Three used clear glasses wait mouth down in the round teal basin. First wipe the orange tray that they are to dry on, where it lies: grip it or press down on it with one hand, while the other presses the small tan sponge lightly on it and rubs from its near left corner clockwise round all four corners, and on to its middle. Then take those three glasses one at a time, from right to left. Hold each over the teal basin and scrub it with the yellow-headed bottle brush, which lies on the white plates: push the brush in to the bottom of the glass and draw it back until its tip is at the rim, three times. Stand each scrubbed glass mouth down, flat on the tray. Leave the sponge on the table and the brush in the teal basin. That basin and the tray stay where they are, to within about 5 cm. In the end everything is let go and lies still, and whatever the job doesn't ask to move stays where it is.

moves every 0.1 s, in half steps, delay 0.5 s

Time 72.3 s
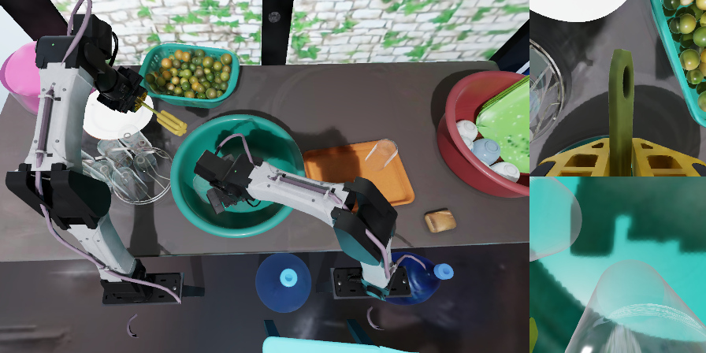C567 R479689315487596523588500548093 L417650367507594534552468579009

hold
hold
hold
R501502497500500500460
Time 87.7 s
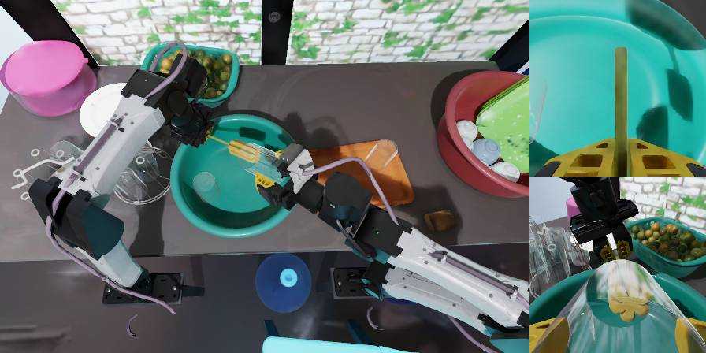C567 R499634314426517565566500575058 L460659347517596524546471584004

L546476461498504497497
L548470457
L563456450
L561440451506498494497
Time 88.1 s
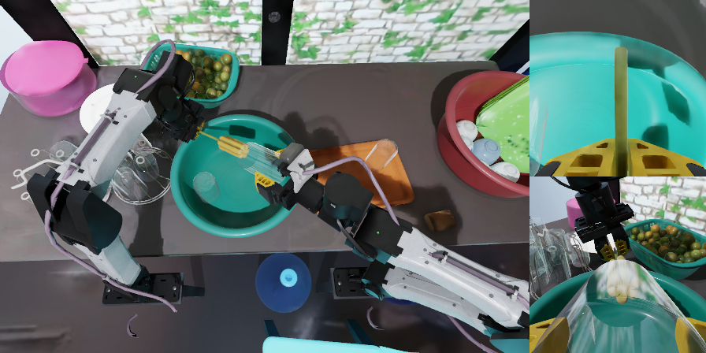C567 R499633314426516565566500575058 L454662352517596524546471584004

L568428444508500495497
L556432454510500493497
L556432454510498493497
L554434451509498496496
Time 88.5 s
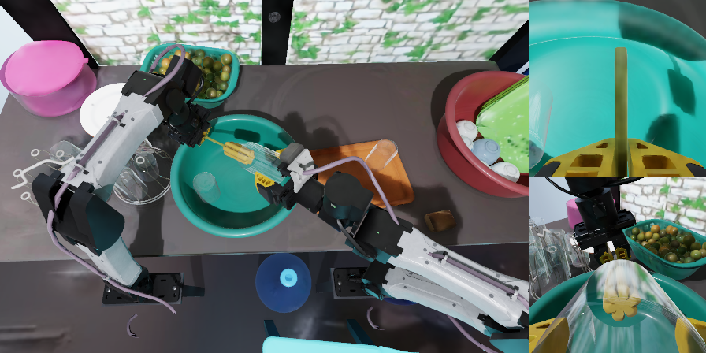C567 R499633314426516565566500575058 L458663348517597520549474584005

L543440460509498496496
L532450472508498495496
L519462481507496496496
L492478503507498496496
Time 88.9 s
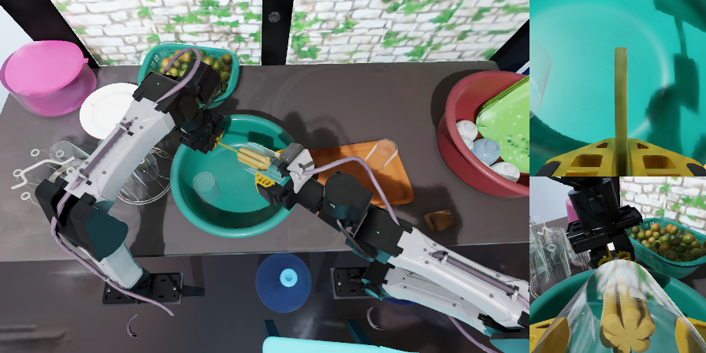C567 R499633314426517565566500575058 L467658341518597519549475583005

L469494522508498495496
L471496521507500496496
L453508526
L448514534
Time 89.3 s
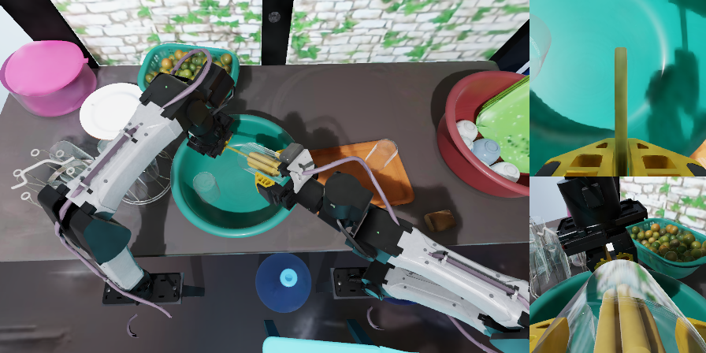C567 R499633314426517565566500575058 L473654336517597520549474583005

L440522539
L454516528
L460520526501506497497
L460526531499508496497
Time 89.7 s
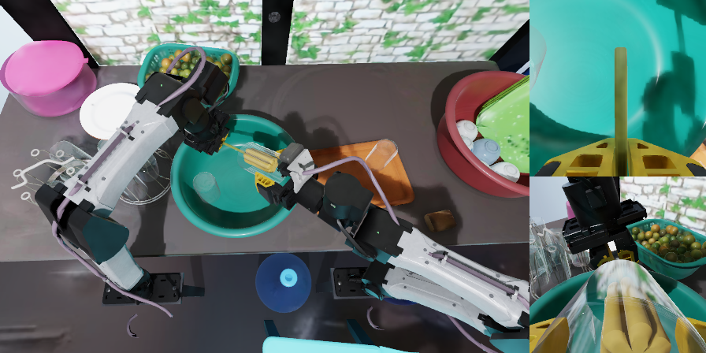C567 R499633314426516565566500575058 L470655340518596521548472583005

L464526526498508497497
L480522513496508498496
L497514502496508498496
L527492480498506497496
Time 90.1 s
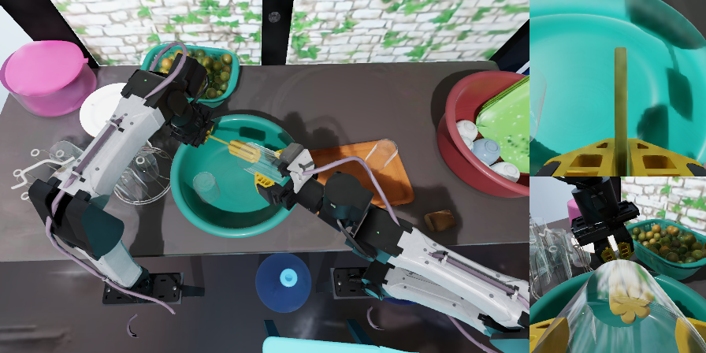C567 R499633314425516564565500576058 L459659348517595524546470584005

L547478462498504497496
L549472458
L561458451
L560442449506498494496
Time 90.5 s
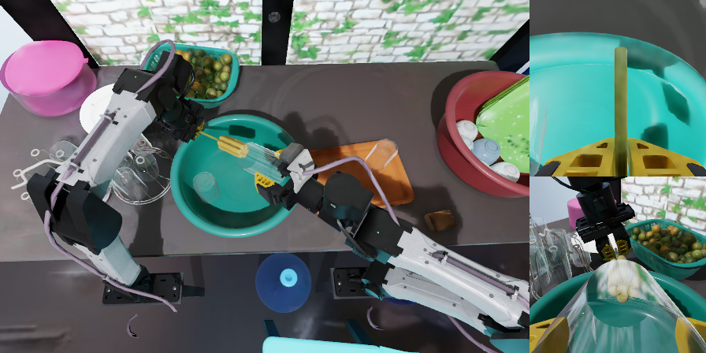C567 R499633314425516564565500576058 L454662352517596524547471584005

L567428445508498495496
L556432454510500493496
L556432454510498493496
L554434451509498496496
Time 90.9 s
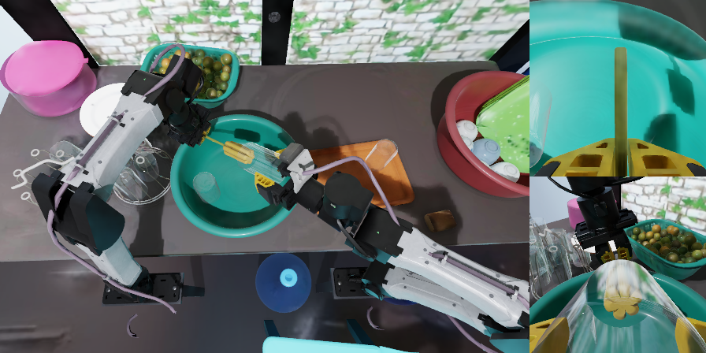C567 R499633314425516564565500576058 L459663348517597520549474583005

L545440459509498496496
L532450472508498495496
L516460480507496496496
L491476504508498495496
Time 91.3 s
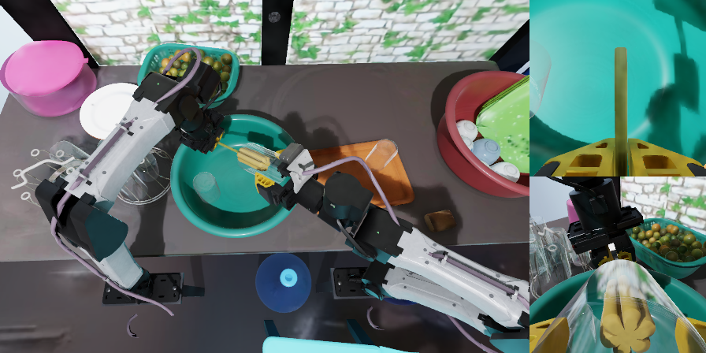C567 R499633314425517565565500576058 L467658341518597519549475583005

L470492524508498495496
L469496522507500496496
L453506526
L449512531
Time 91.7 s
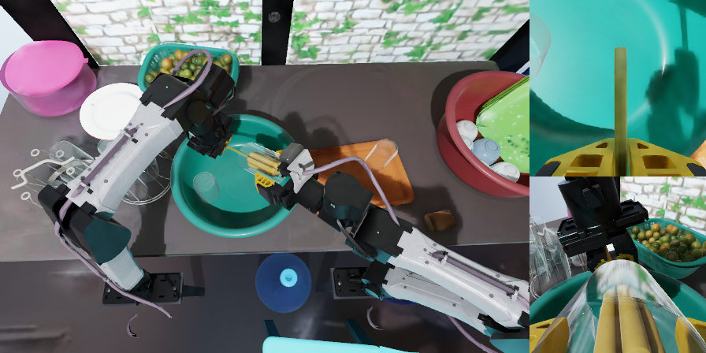C567 R499633314426517565566500576058 L473654336517597519549474583005

L441520538
L454514528
L460516526501506497497
L460524531499508496497
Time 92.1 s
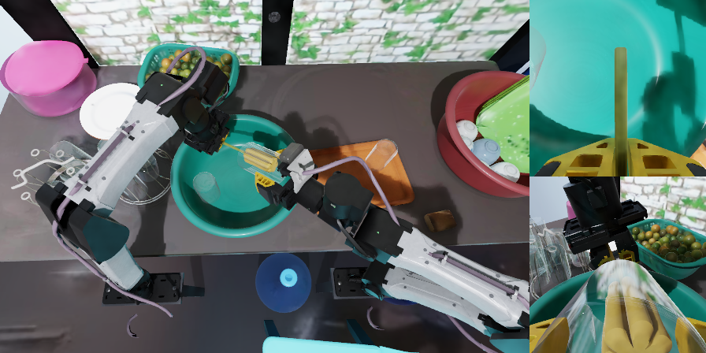C567 R499633314426516565566500575058 L470655340518596521548472584005

L452534536498508497497
L452540536496508498496
L462536530496508498496
L479524519498508497496
